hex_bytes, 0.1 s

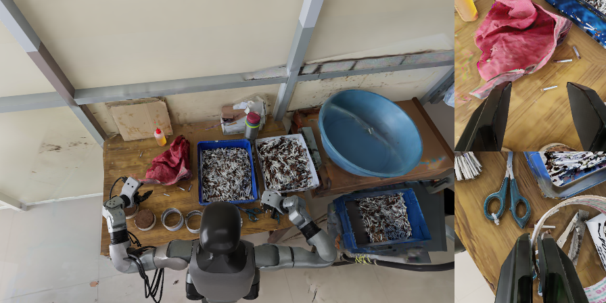R 193 1078 333, -45 86 22, 35 -6 93, 4. L -305 1023 387, 48 57 66, 81 -1 -58, 47. Camera 1166, 2 88 48, 100 -2 0

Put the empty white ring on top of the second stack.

8077F68047F78037F8FFF8008008008008008006BF
